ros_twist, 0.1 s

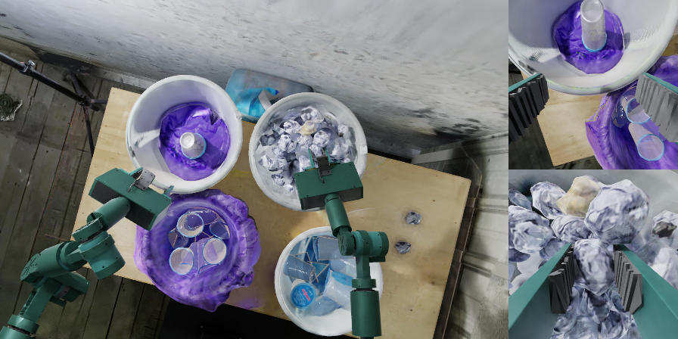R 755 -90 242, 65 31 -69, 48 -88 6, 31. L 560 279 334, 34 -8 -94, -23 -97 0, 79. Camera 623 47 1384, 4 1 -100, 30 -96 0

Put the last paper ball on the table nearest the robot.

right_twist: {linear: {x: 0.000, y: 0.000, z: 0.000}, angular: {x: 0.00, y: 0.00, z: 0.00}}
right_gripper: {position: 0.000}
left_twist: {linear: {x: 0.000, y: 0.000, z: 0.000}, angular: {x: 0.00, y: 0.00, z: 0.00}}
left_gripper: {position: 0.078}
